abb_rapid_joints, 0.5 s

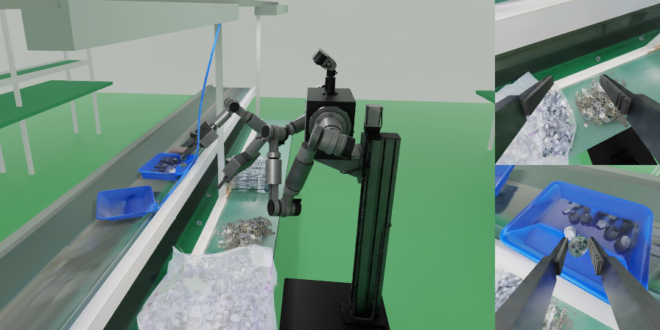R joints 155 -115 -96 -62 -4 81 -3, 615 2 352, 68 30 -66, 41 -91 0, 25. L joints -109 -101 149 -140 16 127 -27, 402 174 302, 57 -23 -79, -38 -93 0, 60. Camera 84 1767 973, 13 -93 -34, -99 -14 0
T_ROB_R: MoveAbsJ [155.0,-114.6,-95.7,-62.2,-3.9,81.0,-2.5], vmax, fine, tool0;
T_ROB_R: g_MoveTo 25.4;
T_ROB_L: MoveAbsJ [-108.6,-101.0,149.2,-139.5,16.2,126.8,-26.6], vmax, fine, tool0;
T_ROB_L: g_MoveTo 60.1;

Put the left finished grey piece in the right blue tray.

T_ROB_R: MoveAbsJ [155.6,-114.5,-95.5,-61.2,-3.9,80.5,-2.4], vmax, fine, tool0;
T_ROB_R: g_MoveTo 14.4;
T_ROB_L: MoveAbsJ [-108.2,-101.9,148.8,-139.4,17.2,126.9,-25.2], vmax, fine, tool0;
T_ROB_L: g_MoveTo 60.3;
